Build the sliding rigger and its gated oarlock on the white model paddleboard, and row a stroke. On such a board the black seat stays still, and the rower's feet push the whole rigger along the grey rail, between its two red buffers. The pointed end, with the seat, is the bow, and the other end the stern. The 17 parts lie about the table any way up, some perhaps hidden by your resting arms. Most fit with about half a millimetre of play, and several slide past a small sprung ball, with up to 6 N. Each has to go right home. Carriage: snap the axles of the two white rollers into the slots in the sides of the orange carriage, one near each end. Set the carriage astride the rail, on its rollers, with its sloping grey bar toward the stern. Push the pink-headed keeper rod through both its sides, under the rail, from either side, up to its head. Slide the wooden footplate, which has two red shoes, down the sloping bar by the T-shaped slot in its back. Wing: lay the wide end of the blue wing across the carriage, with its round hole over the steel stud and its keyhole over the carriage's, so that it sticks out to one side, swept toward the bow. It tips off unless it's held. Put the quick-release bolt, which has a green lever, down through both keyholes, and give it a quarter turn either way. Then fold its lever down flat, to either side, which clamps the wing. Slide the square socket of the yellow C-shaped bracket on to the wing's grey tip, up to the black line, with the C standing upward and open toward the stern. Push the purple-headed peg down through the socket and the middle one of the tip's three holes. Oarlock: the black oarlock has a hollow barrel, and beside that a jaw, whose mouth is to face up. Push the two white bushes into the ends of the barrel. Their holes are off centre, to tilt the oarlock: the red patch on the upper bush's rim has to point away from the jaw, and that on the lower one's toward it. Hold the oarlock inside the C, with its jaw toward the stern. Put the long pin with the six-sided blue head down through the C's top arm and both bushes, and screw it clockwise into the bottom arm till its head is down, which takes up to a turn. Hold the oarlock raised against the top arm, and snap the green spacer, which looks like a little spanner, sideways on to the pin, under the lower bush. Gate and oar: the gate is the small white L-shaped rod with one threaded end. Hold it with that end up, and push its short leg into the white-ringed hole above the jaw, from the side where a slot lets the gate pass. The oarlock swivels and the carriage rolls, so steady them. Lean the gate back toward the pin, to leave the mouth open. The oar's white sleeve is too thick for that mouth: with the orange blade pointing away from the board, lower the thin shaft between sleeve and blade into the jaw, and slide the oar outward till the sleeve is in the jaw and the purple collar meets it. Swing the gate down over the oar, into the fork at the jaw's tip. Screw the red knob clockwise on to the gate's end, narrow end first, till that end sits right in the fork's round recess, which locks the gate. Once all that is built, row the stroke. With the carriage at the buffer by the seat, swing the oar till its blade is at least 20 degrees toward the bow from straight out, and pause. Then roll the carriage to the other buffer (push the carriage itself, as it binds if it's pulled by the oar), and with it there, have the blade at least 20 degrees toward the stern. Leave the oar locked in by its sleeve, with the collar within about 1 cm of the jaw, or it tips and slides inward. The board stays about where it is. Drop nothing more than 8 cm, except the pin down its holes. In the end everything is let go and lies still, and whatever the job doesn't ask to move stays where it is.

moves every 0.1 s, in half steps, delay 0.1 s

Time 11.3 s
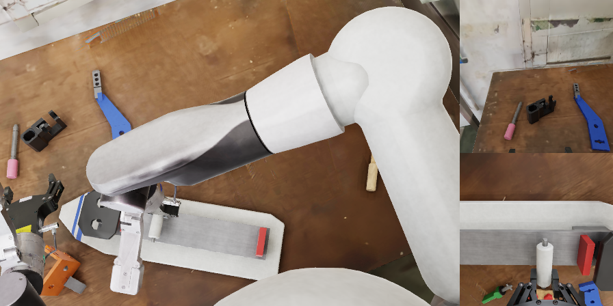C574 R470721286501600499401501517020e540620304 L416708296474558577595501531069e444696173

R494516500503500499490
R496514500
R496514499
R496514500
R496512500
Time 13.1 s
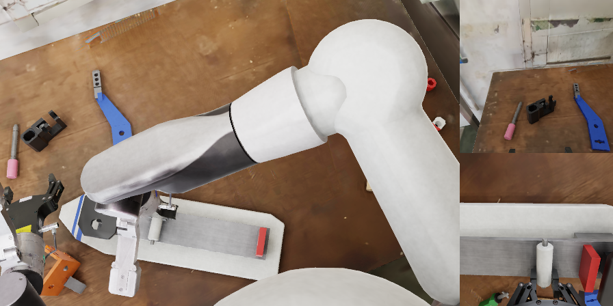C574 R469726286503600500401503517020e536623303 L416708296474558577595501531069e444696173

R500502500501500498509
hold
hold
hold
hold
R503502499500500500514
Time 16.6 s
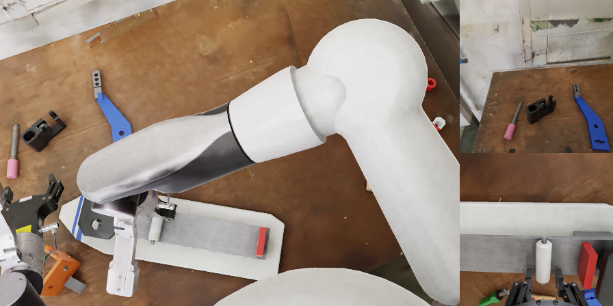C574 R469723286504600500401504517031e536622303 L416708296474558577595501531069e444696173

R497468501
R498472499
R501484498
R500494500
hold
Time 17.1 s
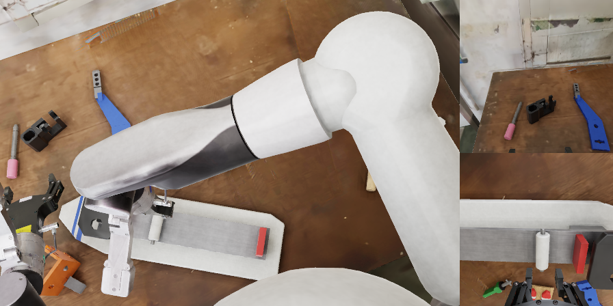C574 R469718286504600501401504517031e537619303 L416708296474558577595501531069e444696173

hold
R499500491497500501500e503504503
R499502470490498503500e504514506
R499508437481494503500e505530509
R496510406474494505500e506548511
R495504382467492506500e510566513
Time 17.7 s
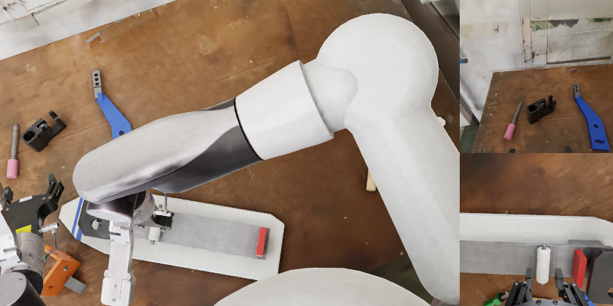C574 R468718275501599490401503514031e538625304 L416708296474558577595501531069e444696173

R495494365460492508500e515578512
R496478357454494512500e520590510
R496460357451494515500e528600507
R495442365450498517500e532608500
R496426380447502520500e540614490
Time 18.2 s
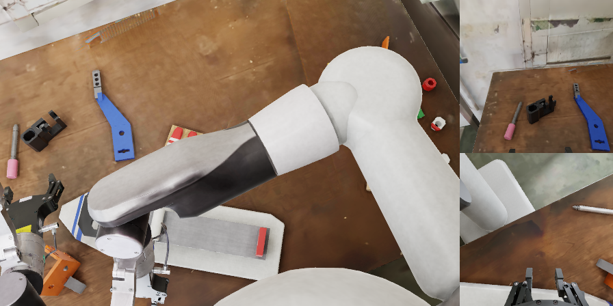C574 R466710240491588453400495508031e544647305 L416708296474558577595501531069e444696173

R498412402446506522500e548618482
R497404432448510523500e554618472
R498402461451516521500e559614461
R502408490455522521500e567608451
R506420517460526521500e573600441
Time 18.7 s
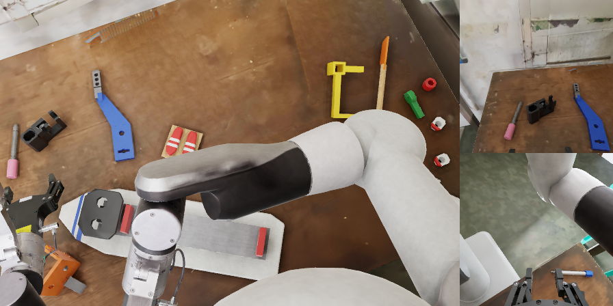C574 R465685226469556423405480524031e557674298 L416708296474558577595501531069e444696173

R512434539463530518500e578592434
R519450555467534513500e580580428
R526468566472536511500e581566425
R530486570476536506500e580554424
R537500570482534502500e575542424
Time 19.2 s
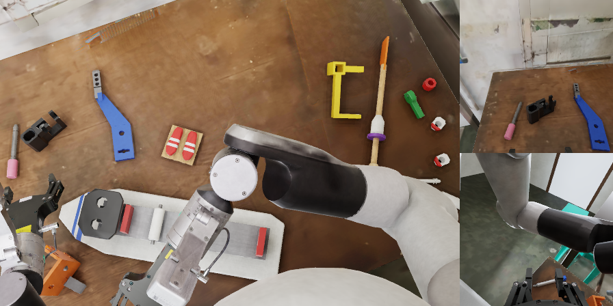C574 R469673240440530426420479556031e576693281 L416708296474558577595501531069e444696173

R541510566487532499500e570530427
R543516560488530497500e565522433
R542520551491526494500e558514439
R540522541494522493500e550506449
R532518532498518495500e540502458
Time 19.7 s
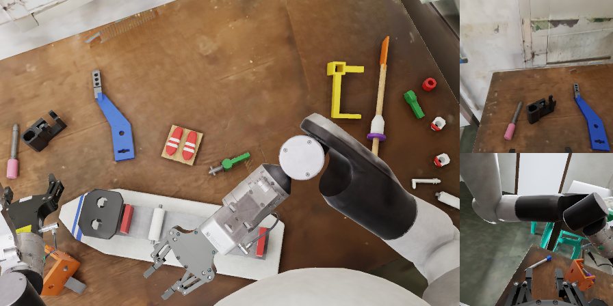C574 R479676255424526441436486576031e591699266 L416708296474558577595501531069e444696173

R525516523498514495500e530500469
R515510510499508497500e518500481
R507506503e509500493
hold
hold
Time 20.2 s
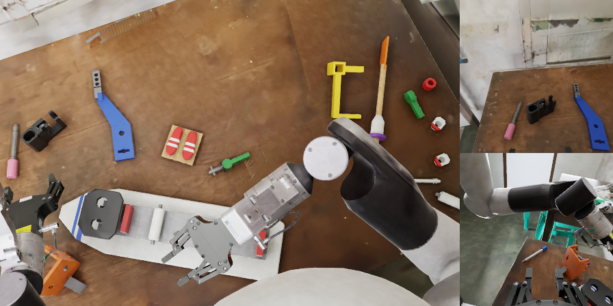C574 R483678258421527445441488580031e596699260 L416708296474558577595501531069e444696173

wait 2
R502504505499502497500e503500499
R507516520496508494500e511498489
R519538538494516489500e526498474
R534562556490526483500e540494458
R551582567486532475500e551488447
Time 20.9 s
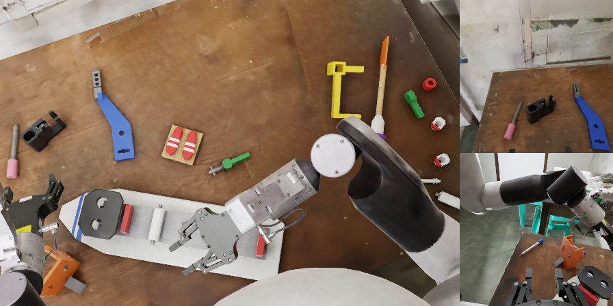C574 R486683264418530451447493585031e600698257 L416708296474558577595501531069e444696173

R572600574485536468500e558480439
R595614574484540464500e567472434
R621626569484542459500e572460427
R648632561484542453500e574448428
R673628551486542447500e573436430
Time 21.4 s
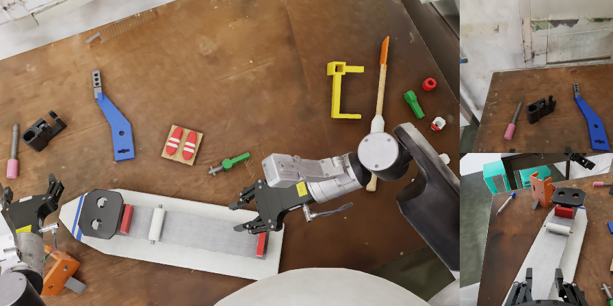C574 R513713285419554479486517597031e617689240 L416708296474558577595501531069e444696173

R693618540490538444500e571426435
R707602526490536442500e568416443
R716582514492532443500e562408451
R717560506494526444500e554406461
R709538503496522445500e545406473
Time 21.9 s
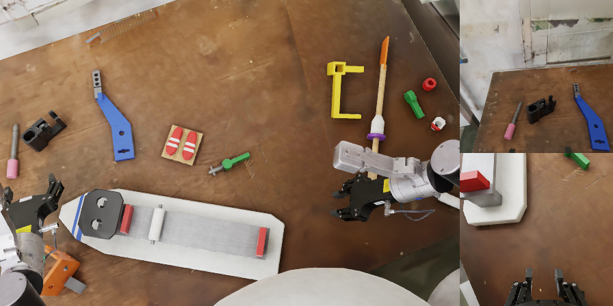C574 R566736293451587496526519595031e633669227 L416708296474558577595501531069e444696173

R693516501497516447500e539408483
R675500503498512450500e531414493
R651488504500508457500e525424497
R623482504501506464500e517434500
R597480504501504470500e512446503
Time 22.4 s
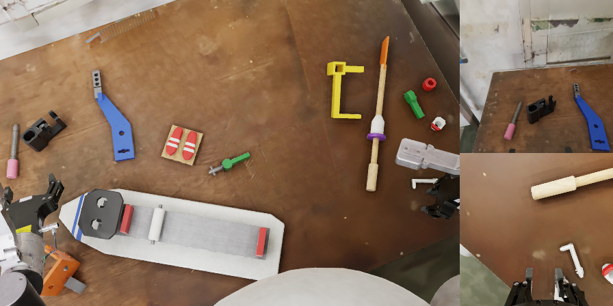C574 R604736295487599500540506591031e640651224 L416708296474558577595501531069e444696173

R569484504500502478500e509460506
R542490502500502489500e505476504
R518496498e502490501
R507500498
hold
